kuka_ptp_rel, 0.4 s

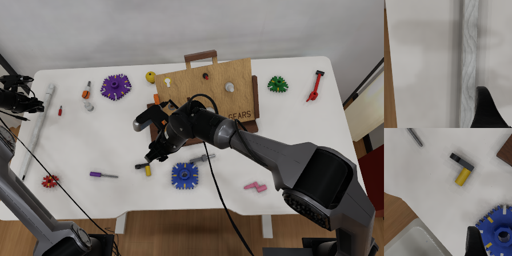R joints 54 119 -94 14 50 2, 254 116 199, 1 39 -92, 71 -65 -26, 38. L joints 39 145 -119 -17 56 48, 457 607 78, 30 -4 -95, -2 -100 4, 35. Camera 14 -10 873, 41 6 -91, 2 -100 -6

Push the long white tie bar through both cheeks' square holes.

R: PTP_REL {A1 0.19, A2 0.15, A3 -1.34, A4 -2.80, A5 2.61, A6 -0.97}
R: GRIP(37.9)
L: PTP_REL {A1 0.69, A2 0.61, A3 -0.98, A4 1.22, A5 -0.19, A6 1.84}
L: GRIP(36.1)
